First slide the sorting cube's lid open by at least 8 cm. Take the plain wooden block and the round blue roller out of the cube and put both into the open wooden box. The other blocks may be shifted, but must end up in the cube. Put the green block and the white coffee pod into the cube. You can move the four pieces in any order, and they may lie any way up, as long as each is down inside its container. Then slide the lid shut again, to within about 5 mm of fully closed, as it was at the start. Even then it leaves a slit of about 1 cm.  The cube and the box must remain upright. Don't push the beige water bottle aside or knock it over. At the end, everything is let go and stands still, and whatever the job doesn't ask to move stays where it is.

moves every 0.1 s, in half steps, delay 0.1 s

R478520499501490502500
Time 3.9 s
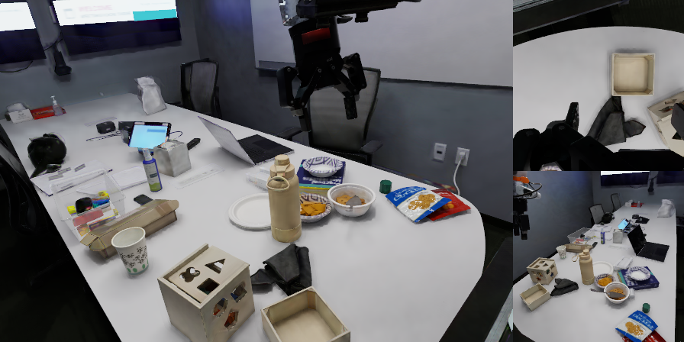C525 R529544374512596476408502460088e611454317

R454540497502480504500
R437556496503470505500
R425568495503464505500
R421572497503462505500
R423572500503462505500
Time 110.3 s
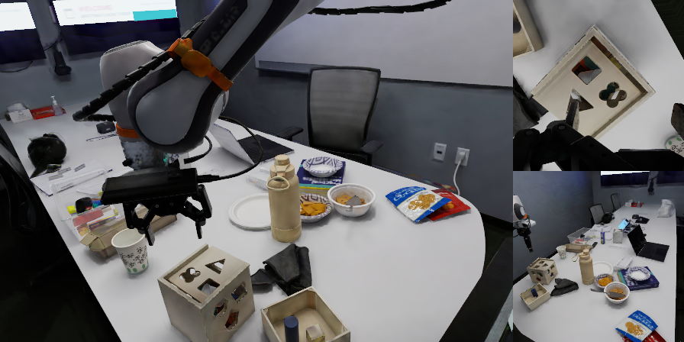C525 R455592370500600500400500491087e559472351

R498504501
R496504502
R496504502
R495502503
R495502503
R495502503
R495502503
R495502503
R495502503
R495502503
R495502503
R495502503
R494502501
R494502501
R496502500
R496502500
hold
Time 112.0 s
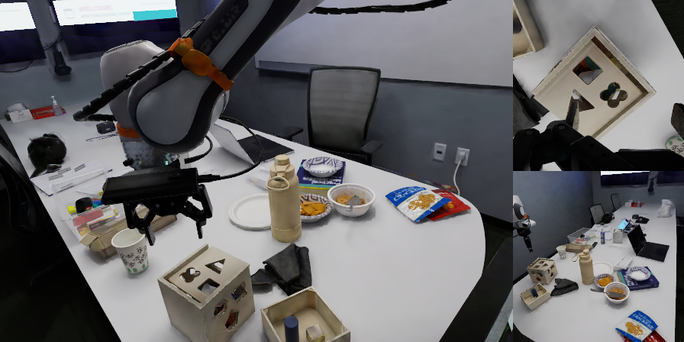C525 R455592370500600500400500491087e560472351

hold
hold
hold
hold
hold
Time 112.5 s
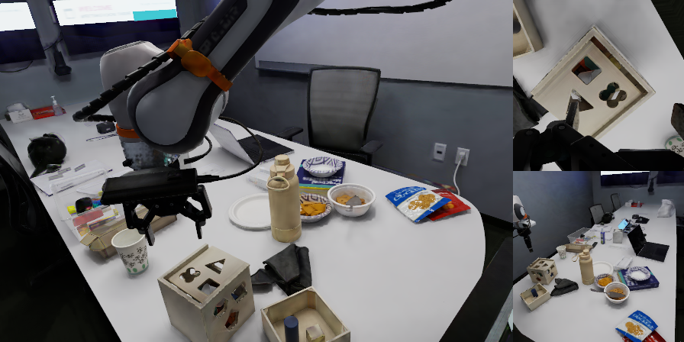C525 R454592370500600500400500491087e559472351

hold
hold
hold
hold
hold
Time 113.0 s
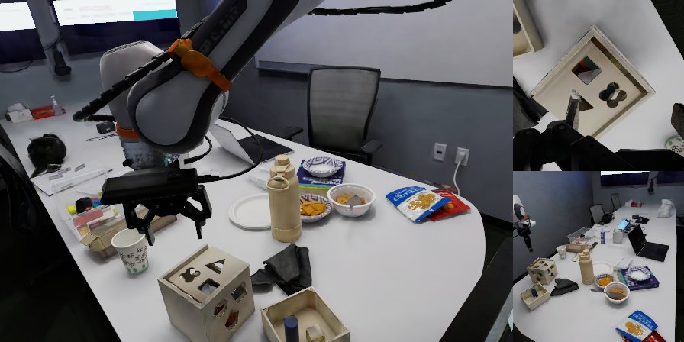C525 R454592370500600500400500491087e559472351

done
